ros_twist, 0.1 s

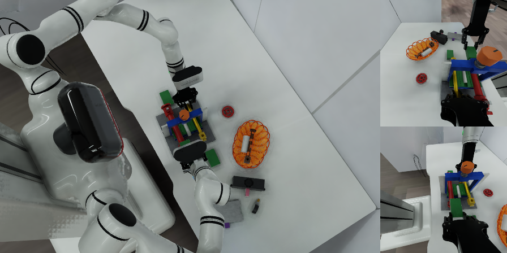R 258 -99 93, 5 50 -87, 99 -12 -1, 36. L 344 69 61, -5 -50 -86, -100 9 0, 12. Camera 144 -314 1347, 13 24 -96, 87 -49 -1

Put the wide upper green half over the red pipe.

right_twist: {linear: {x: 0.001, y: 0.031, z: -0.017}, angular: {x: -0.04, y: 0.01, z: -0.01}}
right_gripper: {position: 0.000}
left_twist: {linear: {x: 0.002, y: 0.005, z: -0.011}, angular: {x: 0.00, y: 0.00, z: 0.00}}
left_gripper: {position: 0.000}
